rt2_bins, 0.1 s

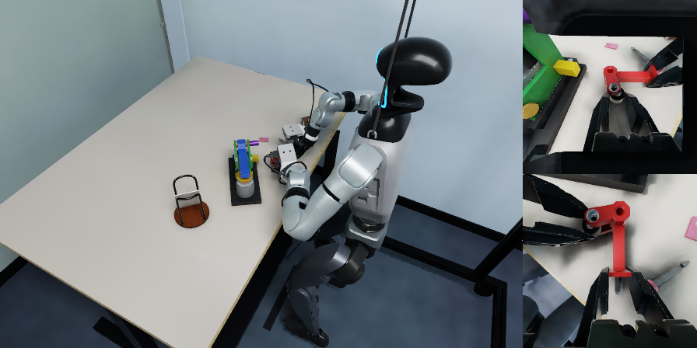R 256 -90 21, 34 35 -87, 74 -68 2, 24. L 266 -18 27, 64 -58 -51, -68 -73 -1, 22. Camera -94 711 843, 35 -59 -73, -86 -52 1

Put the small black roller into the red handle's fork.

0 128 128 128 128 128 128 255 128 128 128 128 128 128 255
